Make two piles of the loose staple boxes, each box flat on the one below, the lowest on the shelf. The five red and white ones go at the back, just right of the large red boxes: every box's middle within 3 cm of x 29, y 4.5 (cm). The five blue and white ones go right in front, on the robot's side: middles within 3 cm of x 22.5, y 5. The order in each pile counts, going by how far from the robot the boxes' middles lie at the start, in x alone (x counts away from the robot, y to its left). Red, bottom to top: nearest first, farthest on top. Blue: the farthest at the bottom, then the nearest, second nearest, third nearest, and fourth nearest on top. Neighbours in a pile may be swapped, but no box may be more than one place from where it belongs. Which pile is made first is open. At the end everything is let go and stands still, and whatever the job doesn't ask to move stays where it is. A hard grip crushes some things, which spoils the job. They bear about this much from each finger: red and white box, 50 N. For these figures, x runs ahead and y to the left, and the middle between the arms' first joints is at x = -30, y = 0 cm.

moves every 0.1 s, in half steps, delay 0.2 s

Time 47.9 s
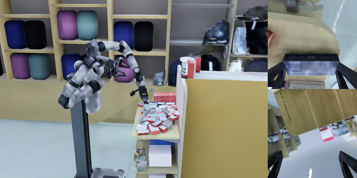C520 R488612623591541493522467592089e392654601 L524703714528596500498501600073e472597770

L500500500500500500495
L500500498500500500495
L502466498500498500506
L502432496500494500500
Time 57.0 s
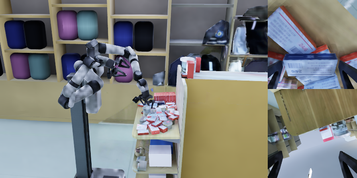C520 R488612623591541493522467592089e392654601 L525699674516598506450503587089e486606745

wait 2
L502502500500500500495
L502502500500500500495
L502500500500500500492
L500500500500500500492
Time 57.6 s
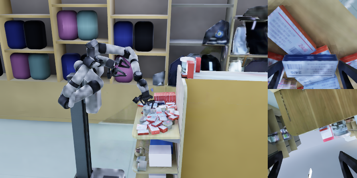C520 R488612623591541493522467592089e392654601 L526700674517598506450503587084e486607745

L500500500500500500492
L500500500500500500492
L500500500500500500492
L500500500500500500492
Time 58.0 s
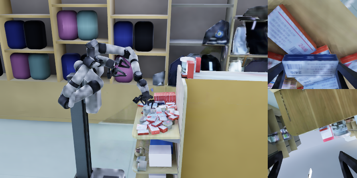C520 R488612623591541493522467592089e392654601 L526700674517598506450503587073e486607745

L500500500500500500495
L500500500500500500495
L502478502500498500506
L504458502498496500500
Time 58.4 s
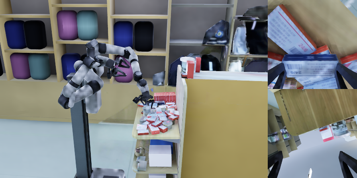C520 R488612623591541493522467592089e392654601 L526700674517598506450503587072e486606745

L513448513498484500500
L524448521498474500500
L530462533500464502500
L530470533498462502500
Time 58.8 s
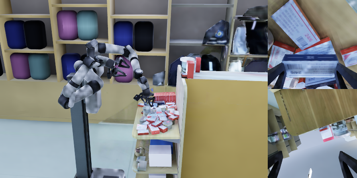C520 R488612623591541493522467592089e392654601 L529692675517598505443506582072e485604746

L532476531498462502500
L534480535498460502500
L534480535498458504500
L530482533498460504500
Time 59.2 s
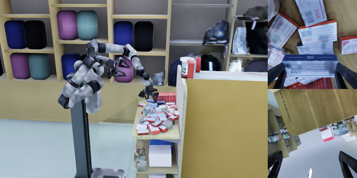C520 R488612623591541493522467592089e392654601 L535687680516598507424508565072e485603747

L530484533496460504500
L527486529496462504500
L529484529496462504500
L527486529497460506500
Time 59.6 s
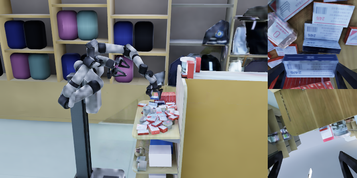C520 R488612623591541493522467592089e392654601 L542684686514599508410509542072e485603747

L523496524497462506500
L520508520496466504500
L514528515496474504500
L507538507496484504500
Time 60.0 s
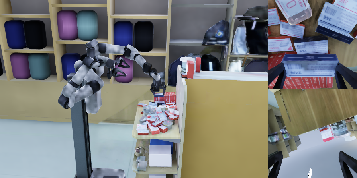C520 R488612623591541493522467592089e392654601 L549682693511599510402509517072e487605746

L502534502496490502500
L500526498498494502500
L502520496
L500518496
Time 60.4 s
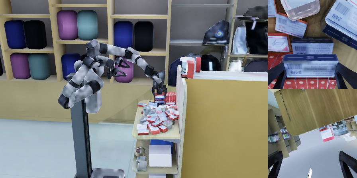C520 R488612623591541493522467592089e392654601 L550689694508599510401507508072e488609745

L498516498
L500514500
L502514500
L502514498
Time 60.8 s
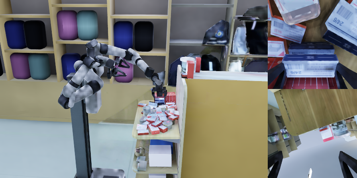C520 R488612623591541493522467592089e392654601 L550692694507599509400506508072e489612744

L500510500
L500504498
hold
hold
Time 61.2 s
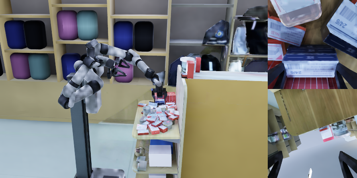C520 R488612623591541493522467592089e392654601 L550695694507599509400506507072e489613744

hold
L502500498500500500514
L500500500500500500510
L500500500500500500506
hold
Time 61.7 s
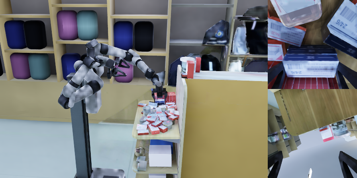C520 R488612623591541493522467592089e392654601 L550695694507599509400507507082e489613744

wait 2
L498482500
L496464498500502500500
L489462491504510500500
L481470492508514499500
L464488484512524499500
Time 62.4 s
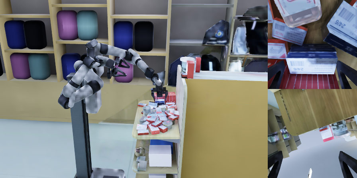C520 R488612623591541493522467592089e392654601 L550690693509599509401509510082e488611744

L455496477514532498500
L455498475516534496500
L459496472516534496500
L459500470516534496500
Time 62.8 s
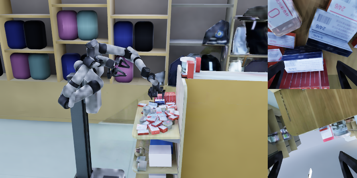C520 R488612623591541493522467592089e392654601 L543690690514598516405509529082e487606743

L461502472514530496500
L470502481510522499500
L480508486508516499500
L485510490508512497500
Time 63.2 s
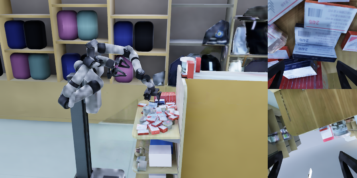C520 R488612623591541493522467592089e392654601 L536691685520596521412508548082e486604740

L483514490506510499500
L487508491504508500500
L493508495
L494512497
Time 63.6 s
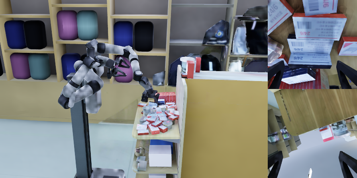C520 R488612623591541493522467592089e392654601 L534693683522595524416507553082e486604738

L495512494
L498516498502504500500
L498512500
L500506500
